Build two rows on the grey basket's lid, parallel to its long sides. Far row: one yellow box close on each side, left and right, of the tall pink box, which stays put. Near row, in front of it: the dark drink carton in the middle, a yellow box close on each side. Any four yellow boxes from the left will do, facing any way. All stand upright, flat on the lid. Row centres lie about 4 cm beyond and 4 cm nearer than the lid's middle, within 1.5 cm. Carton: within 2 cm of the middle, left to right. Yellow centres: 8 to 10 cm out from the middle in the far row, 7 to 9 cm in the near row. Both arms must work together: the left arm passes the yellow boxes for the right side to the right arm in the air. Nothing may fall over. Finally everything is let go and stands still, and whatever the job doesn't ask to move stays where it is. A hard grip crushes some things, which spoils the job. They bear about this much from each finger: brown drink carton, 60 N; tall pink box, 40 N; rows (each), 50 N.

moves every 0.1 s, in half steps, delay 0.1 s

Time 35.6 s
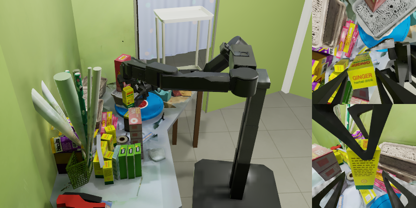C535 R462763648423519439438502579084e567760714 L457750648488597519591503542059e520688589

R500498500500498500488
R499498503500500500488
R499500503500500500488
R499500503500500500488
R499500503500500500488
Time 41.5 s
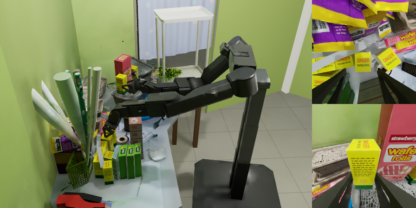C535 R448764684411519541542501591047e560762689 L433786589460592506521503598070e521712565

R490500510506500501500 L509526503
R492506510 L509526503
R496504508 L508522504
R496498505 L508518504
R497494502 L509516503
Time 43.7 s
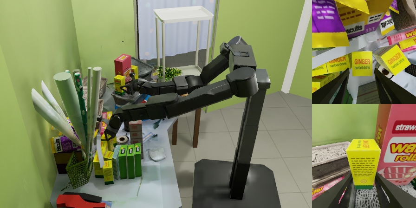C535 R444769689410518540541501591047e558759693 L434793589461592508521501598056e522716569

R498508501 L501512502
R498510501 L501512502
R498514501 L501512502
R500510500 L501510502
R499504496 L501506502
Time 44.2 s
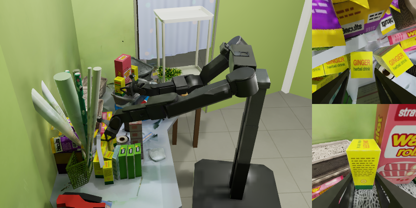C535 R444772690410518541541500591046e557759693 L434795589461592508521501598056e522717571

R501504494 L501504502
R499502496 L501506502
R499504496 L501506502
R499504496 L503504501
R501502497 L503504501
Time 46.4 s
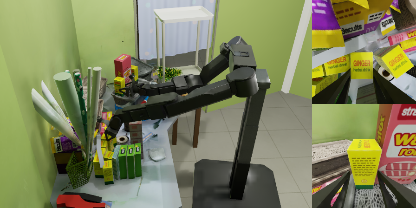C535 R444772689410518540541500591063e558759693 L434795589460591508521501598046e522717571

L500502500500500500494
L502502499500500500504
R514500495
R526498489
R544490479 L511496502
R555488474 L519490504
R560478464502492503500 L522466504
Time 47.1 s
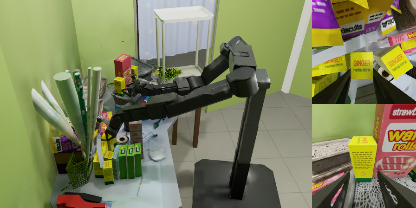C535 R449772687411520541542501591063e561762694 L435795590460591507519501598046e522717570

R561470455502486503500 L518444502
R539472468502488506500 L503442505
R523480477502486506500 L488420504502504506500
R514486478502482503500 L479392498502500506500
R519490478502480503500 L472370490501500509500
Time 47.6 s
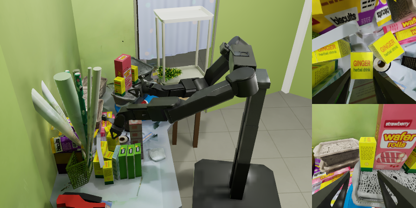C535 R459768680407519533533501594063e568767698 L442792592465593507522500598046e523715559

R517496479501480502500 L473368485502498511500
R514496478501480502500 L479380488501500509500
R512494479501480502500 L484384491502500506500e505454465
R511494480501480502500 L483380493501500509500e506454469
R511496480501480502500 L481374496505498511500
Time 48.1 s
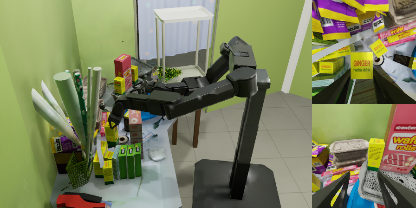C535 R461767675403518516517501599063e572768704 L441773591466594506522501598046e523705553

R509498482503482501500 L482372491504498509500
R509498482502482499500 L482370491504498509500
R509498482500480500500 L483374490504498509500
R510494483501480502500 L483374490504498509500
R510496483503480501500 L491380504504506509500
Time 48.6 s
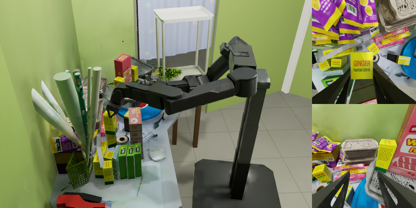C535 R462766670402518499500501600063e573767709 L441754592465594507522501598046e524696550

R510496476501476502500 L496382519504512509500
R506494481502482503500 L497404517504510509500
R505492489504484502500 L498448528504516509500e504488495
R506494481501480502500 L506486544502522506500
R504490485501482502500 L511506551502522506500
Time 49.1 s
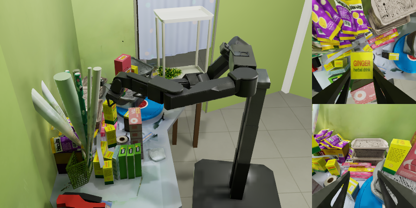C535 R464767665403519482482502598063e575766714 L441742597464593512532500595046e524691550

R503486486502482503500 L519518562502526503500
R501486484502482503500 L522512570501528504500
R503492486504482502500 L518502568501526504500
R503494486504482502500 L521496568499526506500
R501492487503482501500 L523492569499524506500
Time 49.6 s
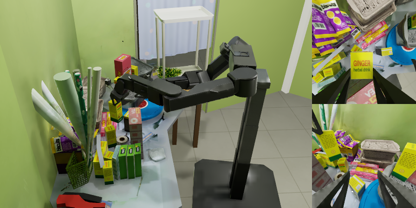C535 R465765660408517465465502594063e574763718 L447750612468593521552499586046e523696553

R499498491503482501500 L526492569499526506500
R498500494503484501500 L528488573501526504500e493508525
R498504494503484498500 L529484570498522504500e494508526
R498504494504484499500 L526478569502520503500
R496502501503492501500 L514468551503514505500
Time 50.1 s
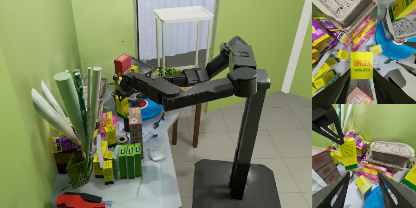C535 R467763654416516448448501585063e572759721 L455754630474593526569500572046e521699559

R495504503503494501500 L508466540503510505500
R499506498503492501500 L507468532502510506500
R497504502503494498500 L509468535502512506500
R496502505503496498500 L509468535502510506500
R497502502503496501500 L504470527502508506500
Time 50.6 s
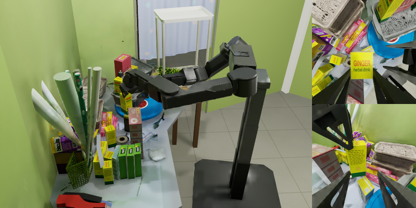C535 R467763653419516443443502582063e571758722 L459753637475593528574499567046e521699563

R497504502503496501500 L500470522502506506500
R497506502 L500470517502506506500
R496504505502496499500 L500472517501506504500
R498502504 L500472517501506504500
R495504506504498499500 L498472518502504506500
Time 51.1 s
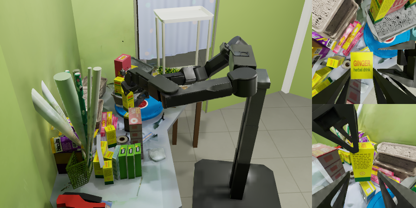C535 R467763651422516440439502579063e570757723 L461753641477593530577499563046e520699565

R496504508 L495470511502502506500
R496504508 L492472503
R496504508 L491472501
R497504507 L491472501
R496504505 L491472501
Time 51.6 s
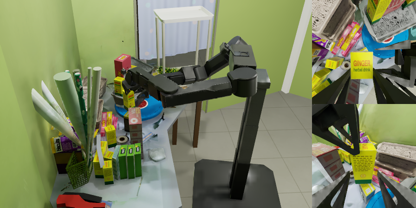C535 R467763652422517439439501579063e570756723 L462753642477593530578499562046e520699566

L491472501
L493476500
L494476502
L494480502
L497488499
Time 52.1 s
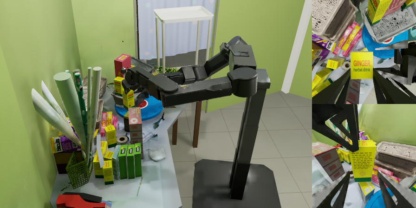C535 R467763652422517440439501579063e569755723 L461751643476592531578500562046e520699566

L499496498
hold
hold
hold
R502500499500500500532
R500500500500500500532
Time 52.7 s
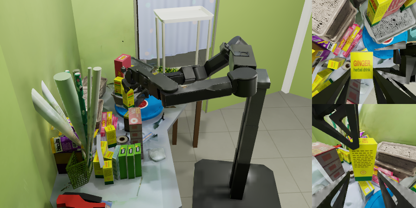C535 R467763652422518440439501579069e569755723 L461750643476592531578500562046e520698566

R500498500498500501519
hold
hold
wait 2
R490504492500498500500
R483508485500496500500
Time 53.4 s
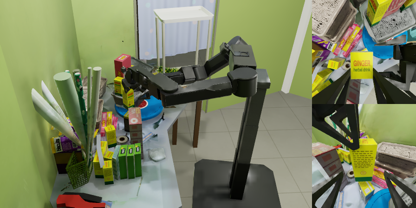C535 R467763652422517439438501579094e569755723 L461750643476592531579500562046e520698566

R476506483499496498500
R487502477
R488500479
R489500481
R488498479
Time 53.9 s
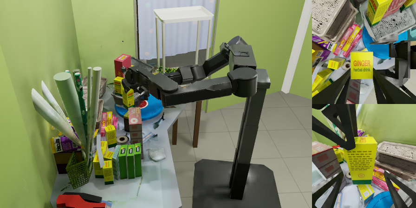C535 R463765651423518438437501578094e566754721 L461750643476592531579500562046e520698566

R489496476
R490498478
R488498479
R495496482
R498496487
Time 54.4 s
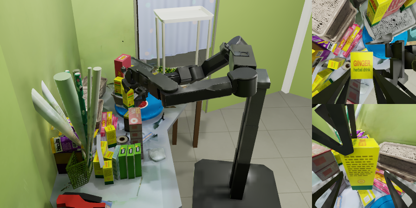C535 R460765649423517438437502578094e563753718 L461750643476592531579500562046e520698566

R501498487
R502498489
R502498489
R502498489
R502498489
R502498492
R499498496
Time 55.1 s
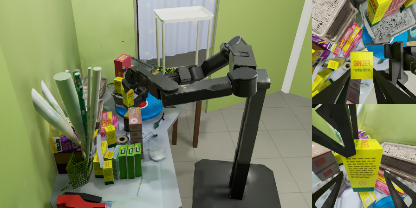C535 R460765647424517438437502578094e563753718 L461750643476592531579500562046e520698566

hold
hold
R500498500500498500494
R500498500500498500494
R497500502500500500488
R498502504500502500488
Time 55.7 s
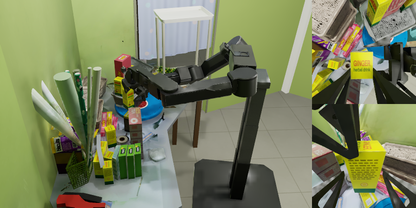C535 R460764647424517437436501577086e562753718 L461750643476592531579500562046e520698566

R499504503502500499488
R502502499500498500488
R500500500500500500488
R499500503500500500488
R500500500500500500488
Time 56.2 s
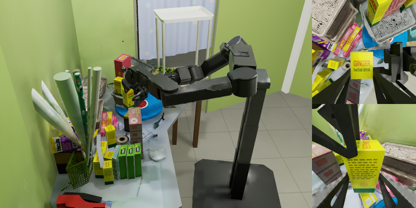C535 R460764647424517437436501577061e562753718 L461750643476592531579500562046e520698566

R499500503500500500489
R501500502500500500492
R499500503500502500494
R501500502500500500494
R502500499500500500504
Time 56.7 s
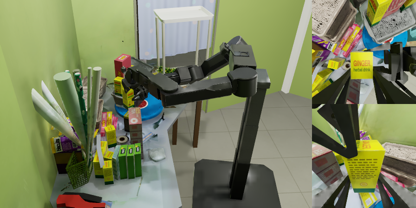C535 R460764647424517437436501577056e562753718 L461750643476592531579500562046e520698566

hold
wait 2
L500500500500500500539
L500500500500500500539
L500502500500500500527
L500504500499500498507
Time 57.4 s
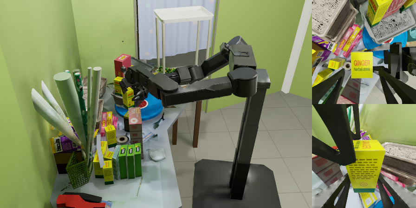C535 R460765647424518437436501577056e562753718 L461749643475592531579500562080e520698566

L500504500
L499504498
hold
R506502513500504500500 L500474500
R514504524500508500500 L500444500
R517502517 L498440504
R523494537501516502500 L495446506503494505500
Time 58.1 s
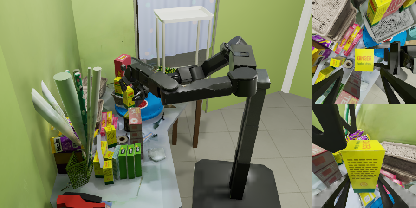C535 R461766649422518440439502579056e564754719 L461744642476592530578501562083e520695566

R526484559499528503500 L501462504503488501500
R534480542496518505500 L506472508502492499500
R534484542499518503500 L504476512504490502500
R532480553499526503500 L502486513504482502500
R530476543496520505500 L507498517501488502500
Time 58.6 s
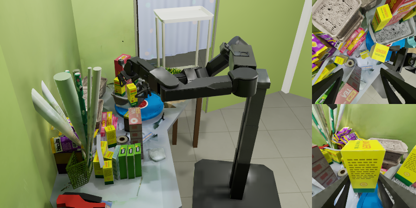C535 R466766662411520458458500591056e574759723 L459736642471591528570501572083e520691566

R531484544497520502500 L508502522501490502500
R532484553499526503500 L506504520502484503500e498494518
R530480543498518504500 L508506519501488502500e499492516
R530482547499520503500 L511514516497490499500
R531482559499528503500 L505516518501484502500
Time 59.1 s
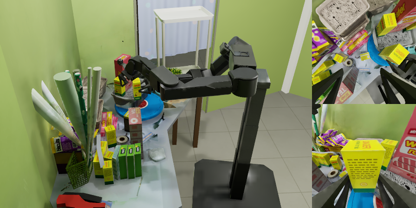C535 R472765675404519478478500598056e583764726 L458736643465590525558500582083e520691568

R530484543497520502500 L507516517498488501500
R530488543498520501500 L511538516497492499500
R530482557499526503500 L507558514498490501500
R526484545498520504500 L511564512499492498500
R527486547499520503500 L515582511497498495500
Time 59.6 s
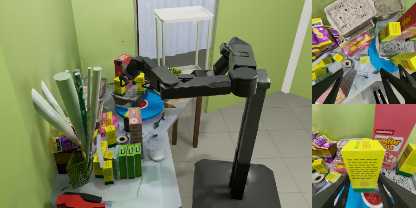C535 R478763689402519501501501600056e590767726 L457739645458588522546500589083e520693571

R533486558501526502500 L512584511498498497500
R527486547499520503500 L512572506
R527488547498520501500e521512495 L512580506497498495500
R531486559498528501500e522514492 L505582507
R525488546497522502500 L508576504495498496500
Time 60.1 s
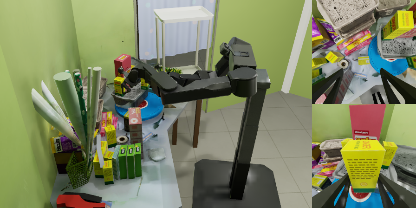C535 R485762703404519523523499597056e594769726 L457752646458588521544499590083e520701573

R513492537497518502500 L511582502495496496500
R509492555498524504500 L507582503497496499500e506560515
R505494550498520501500 L509574503e505554514
R477506540499510498500 L515584507502496492500
R451514539 L506576508502496496500
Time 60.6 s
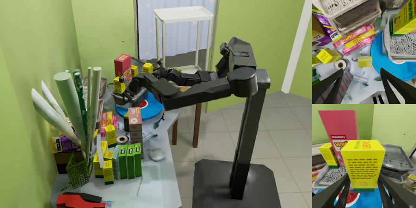C535 R488760715409517539540500592056e596770726 L457767646456588518541502591083e520711575

R456510535 L507562507
R469504526 L511570505498496494500
R479512512 L506566505
R479514512 L509568506
R486506507 L512554504
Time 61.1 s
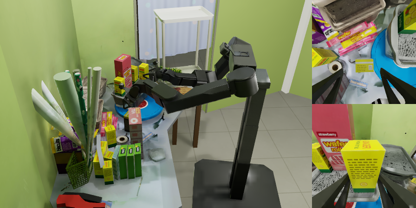C535 R481763721410517540541499591056e592769726 L457779647456588518539500592083e521718579

R489500505 L510546500
R493500500 L507538503
R493502500 L511542505
R493502500 L512544504
R493502500 L511540502e508528509
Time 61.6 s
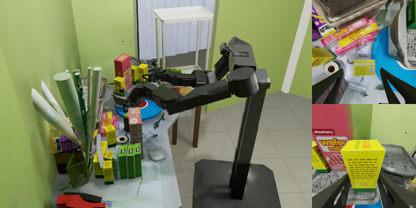C535 R479765722410517541541499591056e592769726 L457786647456588518539500592083e522721581

R494500502 L509536503e508526509
R494500502 L513536508
R494500502 L512532506
R494500499 L509526506
R494500499 L511522505
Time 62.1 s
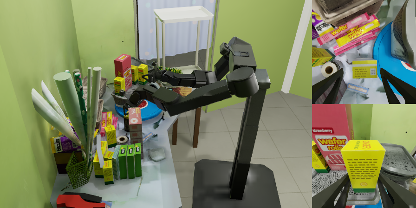C535 R479765722410518541541499591056e592769725 L457790647456588517539501592083e523724582

R494498499 L511520505
R496498501 L512518506
R496498501 L512518506
R496496501 L512516506
R497496499 L512516506
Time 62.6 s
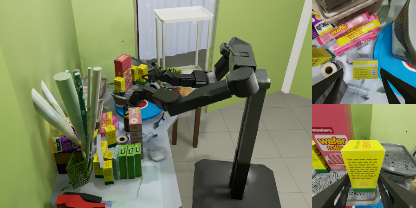C535 R479766722410518541541500591056e592769725 L457791647456588517539501592083e523725582

L509514506
L504508502
hold
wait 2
R496512498501502502500 L498508501
R494526495 L497516502
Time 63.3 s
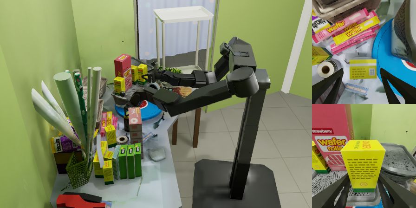C535 R478765722410517541541500591056e591769725 L458793648457589517539501592083e524726583

R495534496 L499526503502498499500
R498530501 L502530503
R503524505 L503528501
R504518502 L502516499
R504514499 L500512500
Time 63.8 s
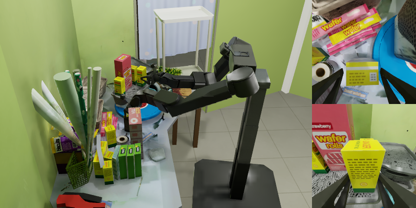C535 R477769721410516541542500591056e591770723 L458798648457589518538500592083e525728585

R504512499 L501512502
R504512499 L504518502
R503512501 L504520502
R503508501 L503518501
R503506501 L500510500
